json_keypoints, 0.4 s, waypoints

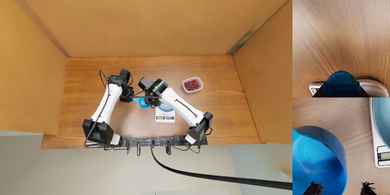R 245 12 197, 3 9 -100, -25 -96 -10, 35. L 280 146 170, -5 -19 -98, 97 -24 -1, 23. Camera 36 43 898, 33 0 -95, -2 -100 -1
{"right": {"points": [242.1, 0.4, 316.3, 252.0, 38.1, 199.6, 238.4, -14.8, 194.2]}, "left": {"points": [286.1, 168.9, 287.5, 300.4, 141.0, 169.7, 258.8, 151.3, 170.0]}}

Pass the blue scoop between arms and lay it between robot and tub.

{"right": {"points": [237.9, -0.2, 281.5, 247.7, 36.2, 164.4, 234.2, -15.3, 159.5]}, "left": {"points": [285.7, 169.0, 286.6, 297.8, 141.6, 168.7, 259.8, 151.1, 169.1]}}
